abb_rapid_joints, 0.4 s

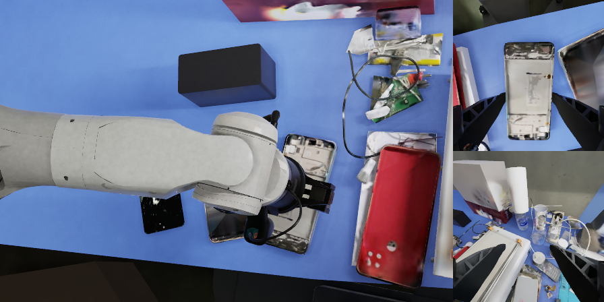R joints -105 -72 139 -114 -12 37 79, 348 -395 203, 73 34 -59, 41 -91 -2, 82. L joints 28 -61 16 -108 38 -10 -71, 248 25 19, 0 0 -100, 16 99 0, 76. Camera 158 -190 856, 16 37 -92, 11 -93 -35
T_ROB_R: MoveAbsJ [-105.4,-71.5,138.7,-113.8,-11.6,37.2,78.9], vmax, fine, tool0;
T_ROB_R: g_MoveTo 82.4;
T_ROB_L: MoveAbsJ [27.6,-60.6,16.3,-108.3,38.3,-10.4,-71.0], vmax, fine, tool0;
T_ROB_L: g_MoveTo 75.9;

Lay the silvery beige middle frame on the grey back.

T_ROB_L: MoveAbsJ [25.2,-51.9,13.2,-117.1,34.0,-3.7,-74.6], vmax, fine, tool0;
T_ROB_L: g_MoveTo 64.7;
